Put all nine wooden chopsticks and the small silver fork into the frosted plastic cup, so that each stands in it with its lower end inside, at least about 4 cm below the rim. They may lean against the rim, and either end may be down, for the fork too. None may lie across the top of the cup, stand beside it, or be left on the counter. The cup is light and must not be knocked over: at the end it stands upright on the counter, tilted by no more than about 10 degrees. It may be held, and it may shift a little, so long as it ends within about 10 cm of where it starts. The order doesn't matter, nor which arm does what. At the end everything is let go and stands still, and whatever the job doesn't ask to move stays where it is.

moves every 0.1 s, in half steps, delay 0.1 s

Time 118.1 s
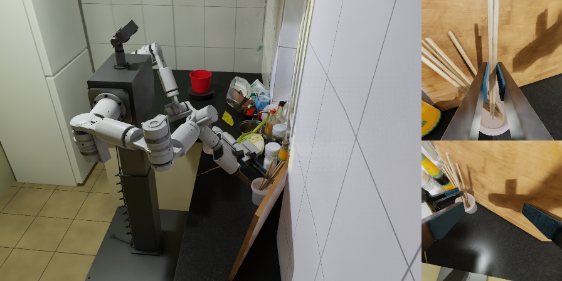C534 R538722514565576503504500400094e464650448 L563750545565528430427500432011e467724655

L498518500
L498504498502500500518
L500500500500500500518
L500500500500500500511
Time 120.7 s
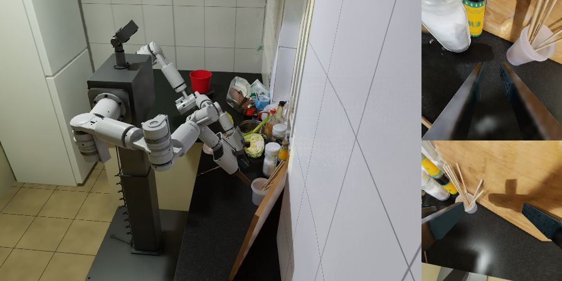C534 R538722514565576503504500400094e464650448 L547768587545584470484475405022e481717670

L397584608513434561500e483514488
L392564595516442555500e483514490
L400542576515454547500e485510490
L419524553514466535500e489508493
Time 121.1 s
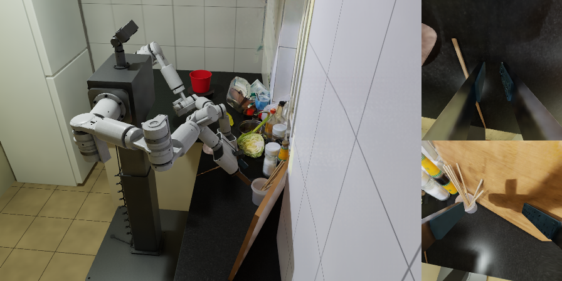C534 R538722514565576503504500400094e464650448 L526784609512599495539490408022e478720667

L451512532508482519500e494504497
L481504510503494506500e496504500
L496502502
hold
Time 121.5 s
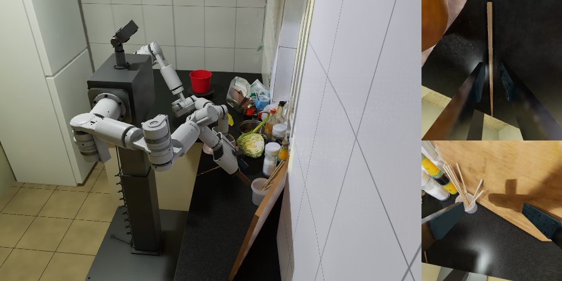C534 R538722514565576503504500400094e464650448 L517787614500600500551500414022e476721666

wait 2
L498508502
L496518504
L496518504
L498516502e510496513
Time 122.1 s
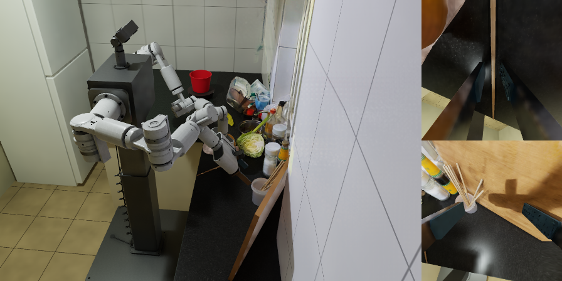C534 R538722514565576503504500400094e464650448 L516789615500600501551501414022e476722667

L500510500e514492515
L500506502
L500502502500498500479
L500500500500498500479
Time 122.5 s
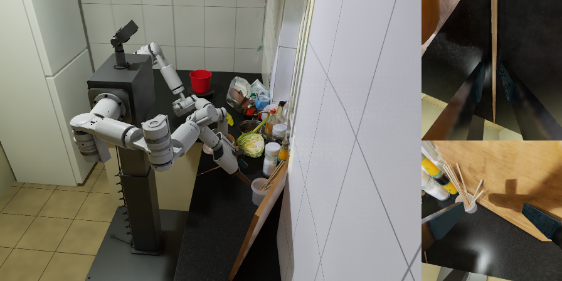C534 R538722514565576503504500400094e464650448 L516791615500600501551501414017e477721669

L500500500500500500489
hold
hold
hold
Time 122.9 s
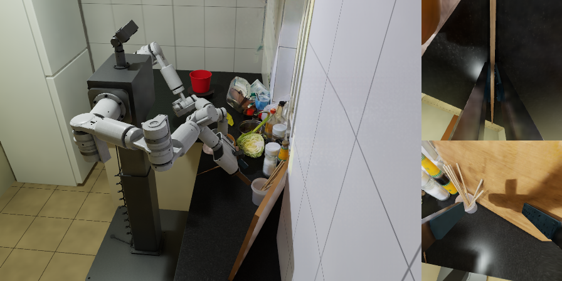C534 R538722514565576503504500400094e464650448 L516791615500600501552501414005e477721668

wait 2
L512468485504506496497
L523436469507514489497
L528434461508520483497
L530444458510524479497
L531448456509526477497
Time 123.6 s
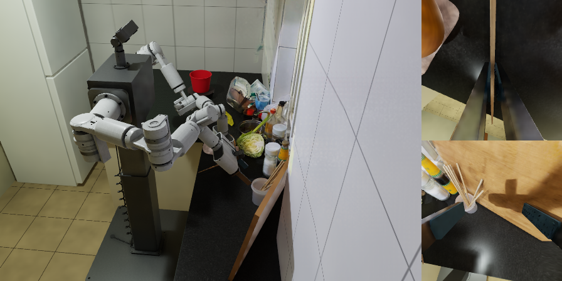C534 R538722514565576503504500400094e464650448 L521780609509599505542500409005e480715662

L533450454507528477497
L533452452505526477497
L533452454505526475497
L533450452505528473497e490490469
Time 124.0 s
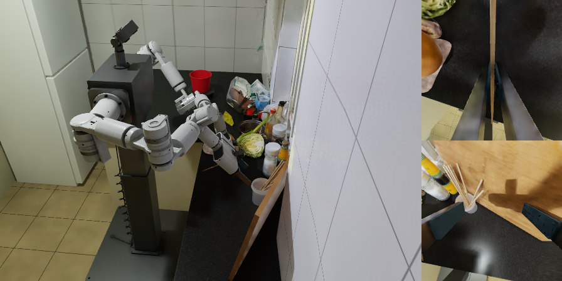C534 R538722514565576503504500400094e464650448 L528770600528596507523501403005e482709655

L533454452503526475497e485498470
L531456450501524476497
L533454452501526476497
L535452452501526474497
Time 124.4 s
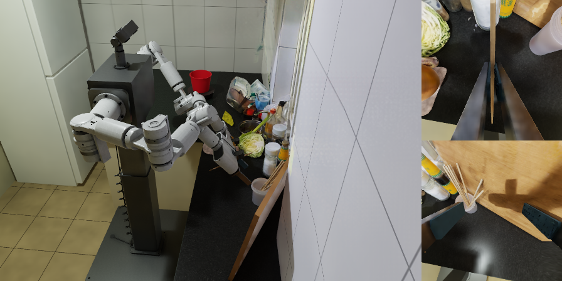C534 R538722514565576503504500400094e464650448 L535760589546589502503501400005e481707651

L533454452499526474497e485512490
L533454450497526476497e485516496
L533456450495526476497
L533456450493526477497
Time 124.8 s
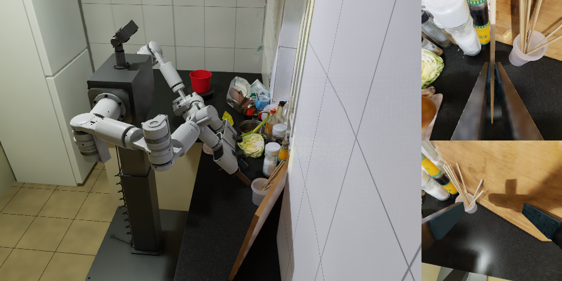C534 R538722514565576503504500400094e464650448 L542749578562578490482501402005e479708650

L533454450493526477497e493516509
L531454452491526477497e491520509
L531456452489526477497
L533456452489526477497
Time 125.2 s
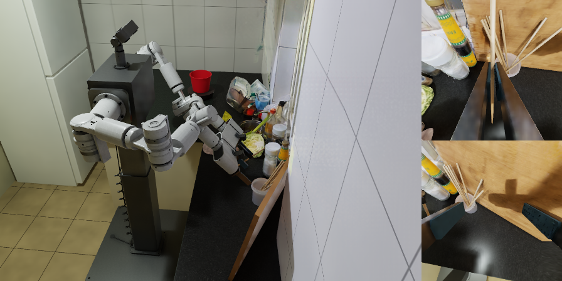C534 R538722514565576503504500400094e464650448 L549740567571565472462500407005e479711652

L533456452489524477497e496514515
L533456452490524479497e491518511
L529456450488526479497
L531454452486526479497
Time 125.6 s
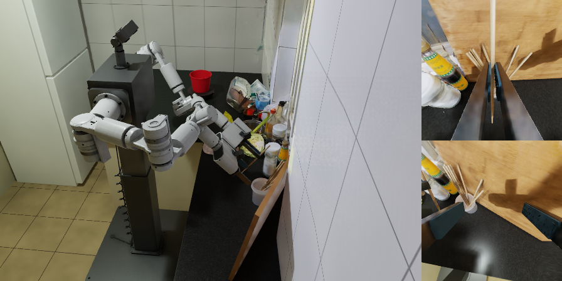C534 R538722514565576503504500400094e464650448 L556730556573549452445500417005e479713656

L533454452484526482497
L533454452484526482497e503500510
L531454452484526482497e502498502
L515474472489516491497
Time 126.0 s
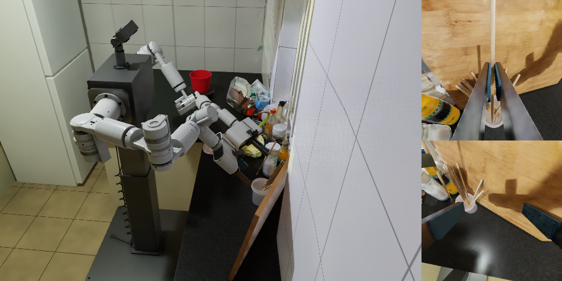C534 R538722514565576503504500400094e464650448 L563720545567532433429501429005e482712660

L501490494496504498497
hold
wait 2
L500512500
L498524500
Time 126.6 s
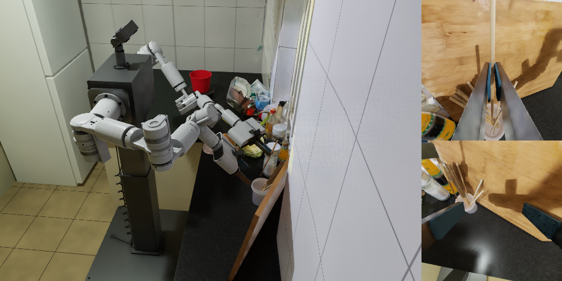C534 R538722514565576503504500400094e464650448 L565718543565529430426500432005e482711660

L498528500
L498528502
L498528502
L498528500
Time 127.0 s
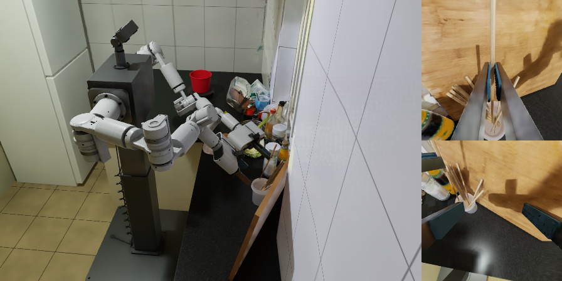C534 R538722514565576503504500400094e464650448 L564724543565528430426501432005e480714660

L498528502
L498516500
L500516500
L500524502
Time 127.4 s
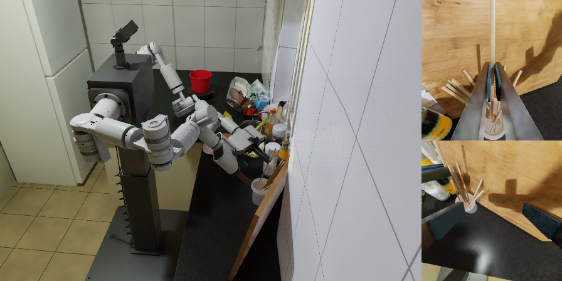C534 R538722514565576503504500400094e464650448 L564729544565529430426501432005e478717659

L498528502
L496528500
L498528500
L498528502
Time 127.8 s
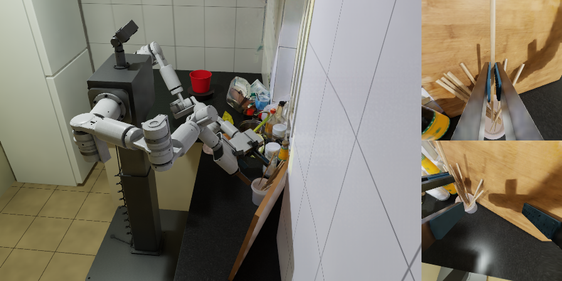C534 R538722514565576503504500400094e464650448 L564734544565528430426501432005e475719659

L498526502
L498516500
L498516500
L498524500
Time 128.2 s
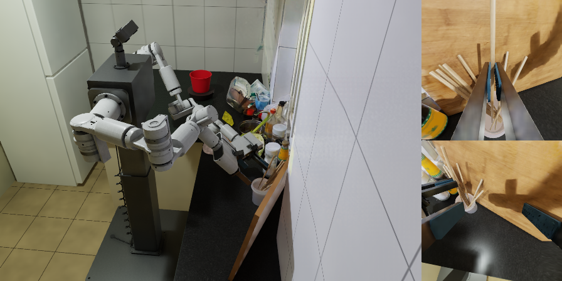C534 R538722514565576503504500400094e464650448 L564739544565528430426501432005e473721658

L498528500
L498526500e496504502
L498526502e498502502
L498528502
